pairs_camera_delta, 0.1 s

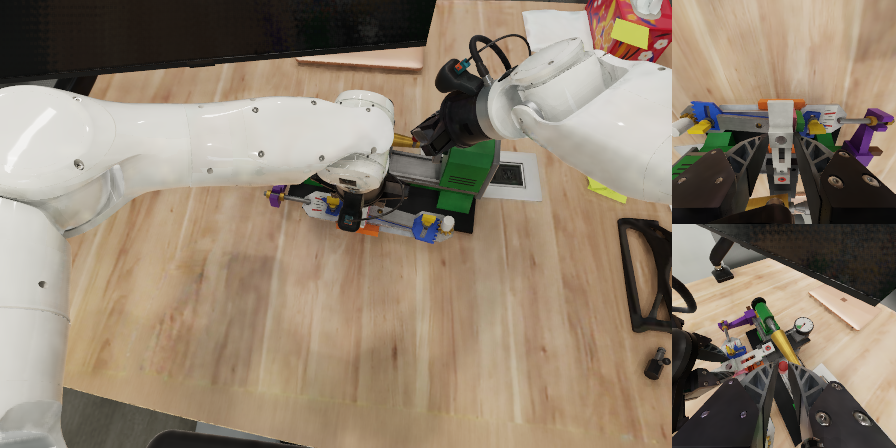R 137 -145 733, -47 -2 88, 67 -66 34, 11. L 43 -44 782, 6 22 97, -97 -20 10, 28. Camera 802, 0 -47 -88

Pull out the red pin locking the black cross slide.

R: position x=+0 y=+0 z=+0 rotation rx=-0.1 ry=+0.0 rz=+0.1 grip=-11 | L: position x=+2 y=-4 z=+2 rotation rx=+0.1 ry=+0.1 rz=-0.2 grip=-28
